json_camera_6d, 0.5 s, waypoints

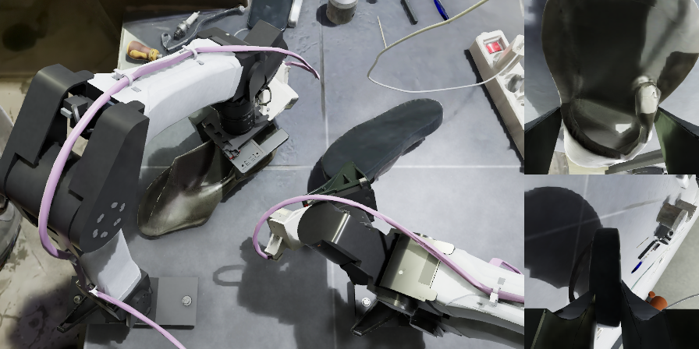R 137 -3 669, -16 -57 81, -29 -76 -59, 16. L -65 -35 729, 0 33 94, 67 70 -25, 87. Camera 714, -4 -29 -96
{"right": {"position": [0.137, -0.003, 0.669], "rotation": [-0.944, 0.329, 0.040, -0.288, -0.755, -0.589], "gripper": 0.016}, "left": {"position": [-0.065, -0.035, 0.729], "rotation": [0.742, -0.633, 0.223, 0.671, 0.700, -0.246], "gripper": 0.087}}

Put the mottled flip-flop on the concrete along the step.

{"right": {"position": [0.134, -0.004, 0.666], "rotation": [-0.941, 0.335, 0.039, -0.291, -0.748, -0.596], "gripper": 0.000}, "left": {"position": [-0.065, -0.039, 0.722], "rotation": [0.750, -0.634, 0.189, 0.662, 0.710, -0.241], "gripper": 0.070}}
